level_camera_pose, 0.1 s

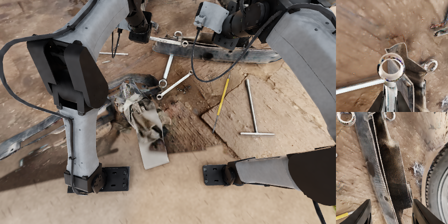R 171 338 395, -4 73 68, 29 -64 71, 41. L -81 443 480, 12 91 41, 22 -42 88, 11. Camera 598, 2 94 33, 100 -2 0
R543585349496573568529436571041 L480611370512591541522458588011

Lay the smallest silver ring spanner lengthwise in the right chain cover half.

R543585349496573568529436571042 L490599375523581553525442578000
